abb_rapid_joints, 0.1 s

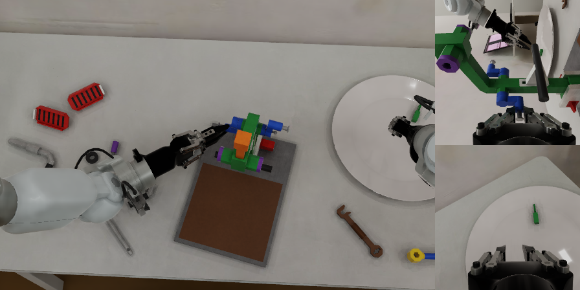R joints 2 32 -58 79 125 -13 32, 649 -349 86, 59 3 -81, -33 -91 -27, 31. L joints -11 -61 110 -66 5 -4 -61, 586 23 140, 56 -83 -1, 0 1 -100, 16. Camera 113 -1 1092, 42 3 -91, 8 -100 0
T_ROB_R: MoveAbsJ [2.0,32.2,-58.5,79.4,124.7,-12.7,32.4], vmax, fine, tool0;
T_ROB_R: g_MoveTo 31.3;
T_ROB_L: MoveAbsJ [-10.6,-61.5,109.8,-66.2,5.1,-3.9,-60.7], vmax, fine, tool0;
T_ROB_L: g_MoveTo 15.5;

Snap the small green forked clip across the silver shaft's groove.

T_ROB_R: MoveAbsJ [3.4,35.2,-59.7,76.4,122.9,-13.7,37.2], vmax, fine, tool0;
T_ROB_R: g_MoveTo 31.4;
T_ROB_L: g_MoveTo 0.0;
